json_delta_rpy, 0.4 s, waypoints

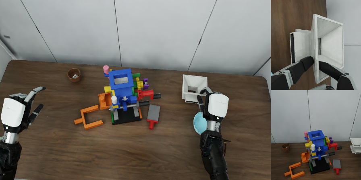R 542 -312 108, 67 22 -71, 73 -7 68, 4, tips 2 143 176, -5 163 172, -16 123 108, -30 128 112, -51 130 118. L 406 320 247, 66 -46 -59, 54 -27 80, 70, tips 53 116 170, 49 206 163, 39 129 100, 54 131 101, 76 130 103. Camera 102 -56 1005, 44 4 -90, 8 -100 0

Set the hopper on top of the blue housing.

{"right": {"position": {"x": -17.4, "y": 27.2, "z": 50.6}, "rotation": {"roll": -1.3, "pitch": -0.2, "yaw": 2.5}, "grip": 0.00, "thumb": {"thumb_x": -0.1, "thumb_y": -0.2, "thumb_z": 0.1}, "index": {"index_x": 0.0, "index_y": 0.1, "index_z": 0.0}, "middle": {"middle_x": 0.0, "middle_y": 0.0, "middle_z": -0.1}}, "left": {"position": {"x": 0.0, "y": -0.1, "z": 0.1}, "rotation": {"roll": 0.0, "pitch": 0.0, "yaw": -0.1}, "grip": 0.75, "thumb": {"thumb_x": -0.2, "thumb_y": 0.8, "thumb_z": 0.0}, "index": {"index_x": -0.2, "index_y": -0.8, "index_z": 0.2}}}
